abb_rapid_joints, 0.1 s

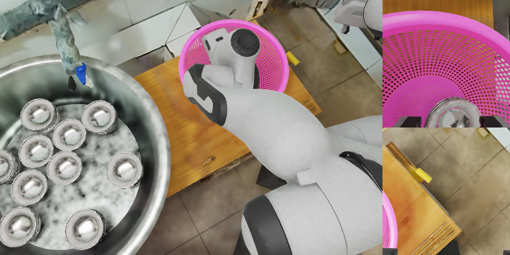R joints -53 -45 -27 -154 -21 111 63, 39 -511 343, -1 -1 -100, -99 -13 1, 78. L joints -35 22 -17 -118 23 156 -72, 399 -330 197, 24 -21 -95, 70 -64 32, 44. Camera 313 110 995, 11 -27 -96, -93 -37 0
T_ROB_R: MoveAbsJ [-52.9,-45.2,-26.9,-154.1,-21.2,111.4,63.1], vmax, fine, tool0;
T_ROB_R: g_MoveTo 78.0;
T_ROB_L: MoveAbsJ [-34.7,21.7,-17.4,-118.2,22.8,155.8,-71.9], vmax, fine, tool0;
T_ROB_L: g_MoveTo 44.2;

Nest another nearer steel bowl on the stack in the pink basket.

T_ROB_L: MoveAbsJ [-20.6,13.0,-23.5,-125.8,9.2,154.4,-48.0], vmax, fine, tool0;
